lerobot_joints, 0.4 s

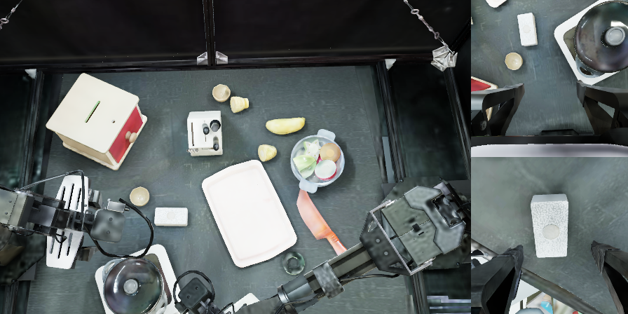R joints 25 31 -12 0 71 73, -219 -29 54, 0 -1 -100, 68 -73 0, 62. L joints -13 -28 37 9 66 -7, -23 216 173, 8 -26 -96, -98 15 -12, 62. Camera -215 -23 1007, 36 -2 -93, -4 -100 1
{"right_j1.pos": 25.1, "right_j2.pos": 30.9, "right_j3.pos": -12.5, "right_j4.pos": 0.3, "right_j5.pos": 70.9, "right_j6.pos": 72.8, "right_grip.pos": 100, "left_j1.pos": -12.8, "left_j2.pos": -28.5, "left_j3.pos": 37.3, "left_j4.pos": 9.5, "left_j5.pos": 65.9, "left_j6.pos": -6.9, "left_grip.pos": 100}

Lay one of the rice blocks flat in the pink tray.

{"right_j1.pos": 25.5, "right_j2.pos": 30.5, "right_j3.pos": -13.2, "right_j4.pos": 0.3, "right_j5.pos": 70.9, "right_j6.pos": 73.3, "right_grip.pos": 100, "left_j1.pos": -20.2, "left_j2.pos": -23.7, "left_j3.pos": 29.9, "left_j4.pos": 2.7, "left_j5.pos": 78.8, "left_j6.pos": 1.8, "left_grip.pos": 100}
